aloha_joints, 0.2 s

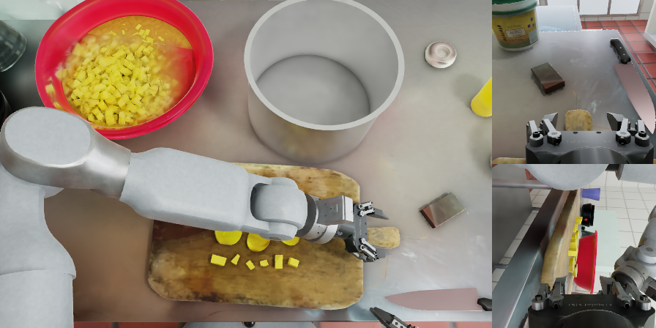R joints -150 48 58 113 -92 31 61, 147 -238 71, 59 80 -10, 0 12 99, 46. L joints 161 77 -94 -103 -82 12 -2, 293 -280 59, -4 -80 -59, -100 5 0, 71. Camera 152 1 873, 34 1 -94, 0 -100 -1
[2.806, 1.342, -1.642, -1.806, -1.438, 0.216, -0.038, 0.69, -2.615, 0.839, 1.013, 1.973, -1.609, 0.547, 1.060, 0.46]

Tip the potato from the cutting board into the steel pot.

[2.800, 1.372, -1.627, -1.782, -1.458, 0.195, -0.047, 0.69, -2.624, 0.829, 0.992, 1.977, -1.603, 0.521, 1.056, 0.46]
